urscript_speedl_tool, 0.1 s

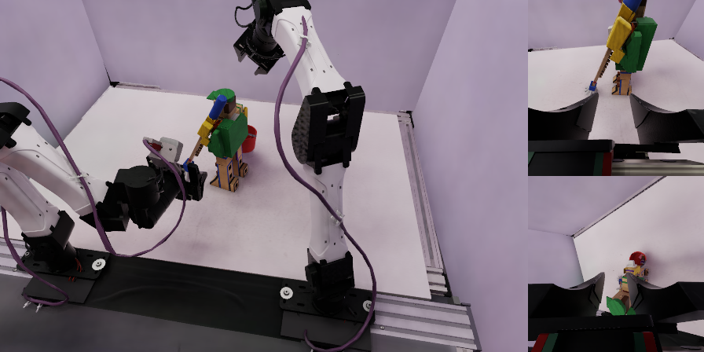R -31 402 797, -14 67 73, 78 53 -33, 46. L -172 576 590, 34 2 94, 94 0 -34, 64. Camera 727, 0 71 70, 100 0 0

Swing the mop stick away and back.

halt
